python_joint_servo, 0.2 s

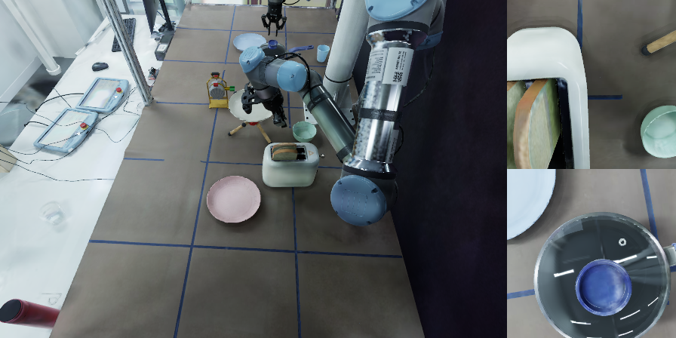R joints 37 -94 138 -96 114 162, 307 -372 217, 1 0 -100, -98 19 0, 40. L joints -53 -95 -136 -55 -145 -37, 277 389 282, -39 -12 -91, 4 -99 11, 30. Camera 371 1121 1008, 1 -57 -82, -100 -4 1
right.servo_j([0.651, -1.634, 2.405, -1.681, 1.997, 2.827])
right.gripper.move(0.040)
left.servo_j([-0.924, -1.658, -2.368, -0.956, -2.535, -0.650])
left.gripper.move(0.030)

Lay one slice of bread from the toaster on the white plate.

left.servo_j([-1.077, -1.396, -2.429, -0.948, -2.649, -0.380])
